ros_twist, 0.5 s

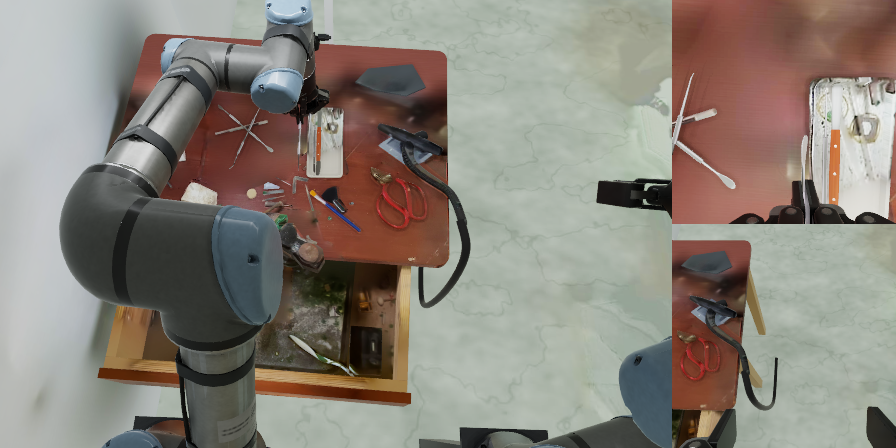R 368 -371 425, 49 0 -87, -1 -100 -1, 88. L 690 106 89, -1 1 -100, 2 -100 -1, 5. Camera 74 8 1012, 37 1 -93, 3 -100 0

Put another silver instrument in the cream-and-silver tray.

right_twist: {linear: {x: 0.000, y: 0.000, z: 0.000}, angular: {x: 0.00, y: 0.00, z: 0.00}}
right_gripper: {position: 0.088}
left_twist: {linear: {x: 0.029, y: -0.059, z: -0.086}, angular: {x: 0.00, y: 0.00, z: 0.00}}
left_gripper: {position: 0.000}
